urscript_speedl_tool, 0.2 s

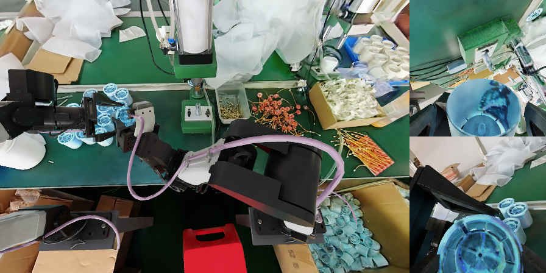R -225 425 249, -68 5 73, 65 50 58, 51. L -244 435 255, 77 56 32, -7 -42 90, 75. Camera 604, 1 91 42, 100 -1 0

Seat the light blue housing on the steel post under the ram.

speedl(in_tool([0.000, 0.000, 0.000, 0.00, 0.00, 0.00]), a=5) # right
rq_move(140) # right
speedl(in_tool([0.000, 0.000, 0.000, 0.00, 0.00, 0.00]), a=5) # left
rq_move(85) # left
